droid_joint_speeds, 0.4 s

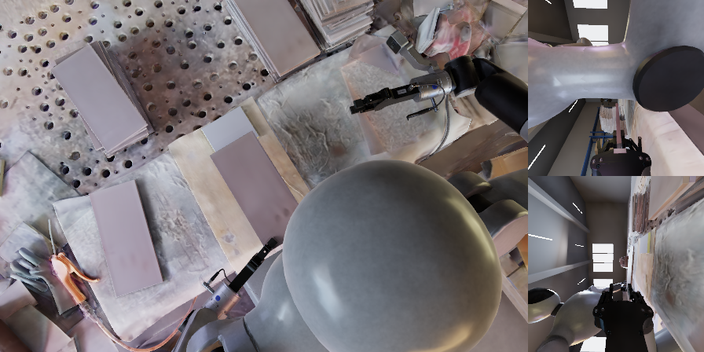R joints -36 69 8 -92 99 56 66, 288 -257 205, 25 97 0, 1 0 -100, 34. L joints 51 59 20 -117 86 -18 43, 117 73 135, 32 -95 -1, -4 0 -100, 10. Camera 134 84 1100, 13 -8 -99, -50 -87 0

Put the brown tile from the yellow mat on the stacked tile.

[0.00, 0.00, 0.00, 0.00, 0.00, 0.00, 0.00, 0.52, -0.02, 0.12, -0.15, -0.10, -0.22, -0.08, -0.09, 1.00]
